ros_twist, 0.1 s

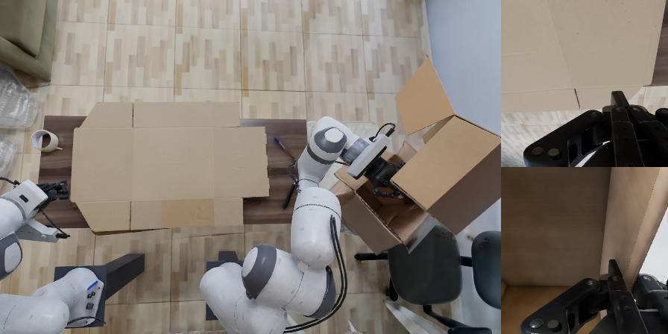R 320 -814 506, -71 -65 28, -70 58 -43, 10. L 384 226 326, 43 -11 -89, 13 99 -6, 0. Camera 293 -276 1250, 15 -10 -98, -2 -99 10

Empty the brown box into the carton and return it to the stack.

right_twist: {linear: {x: 0.016, y: 0.006, z: -0.008}, angular: {x: -0.03, y: 0.10, z: 0.01}}
right_gripper: {position: 0.000}
left_twist: {linear: {x: 0.000, y: 0.000, z: 0.000}, angular: {x: 0.00, y: 0.00, z: 0.00}}
left_gripper: {position: 0.000}
